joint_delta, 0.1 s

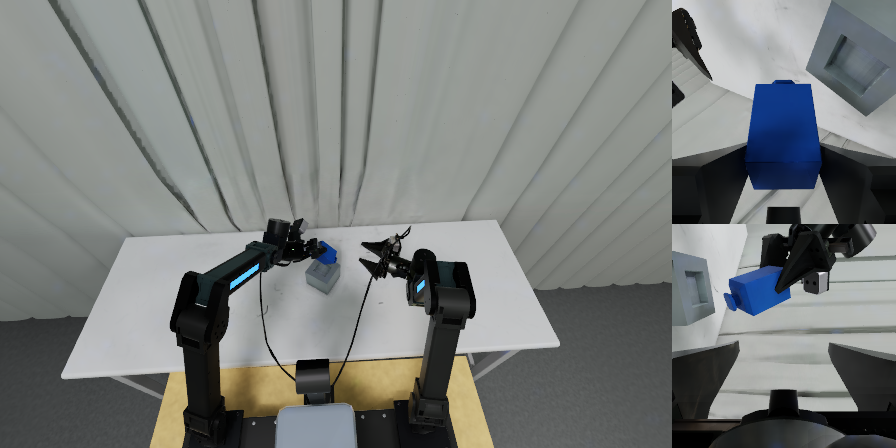R joints -8 121 47 73 -69 90, 433 -150 210, 49 87 -1, 3 0 100, 83. L joints -19 118 81 -8 33 -24, 462 -11 190, 37 -71 -59, 30 70 -65, 46. Camera -97 -37 1002, 64 -3 -77, -5 -100 0

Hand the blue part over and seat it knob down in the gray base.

R489491502481485487501 L475514556396421595487
